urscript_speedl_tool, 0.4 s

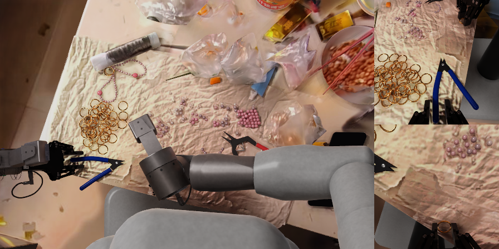R -39 1240 90, -1 100 0, 90 1 43, 22. L -256 1259 145, 81 57 9, 11 0 -99, 24. Camera 1277, 0 98 18, 100 0 0

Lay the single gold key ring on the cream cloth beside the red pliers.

speedl(in_tool([-0.025, 0.077, -0.002, -0.01, -0.01, -0.15]), a=5) # right
rq_move(200) # right
speedl(in_tool([0.000, 0.000, 0.000, 0.00, 0.00, 0.00]), a=5) # left
rq_move(166) # left
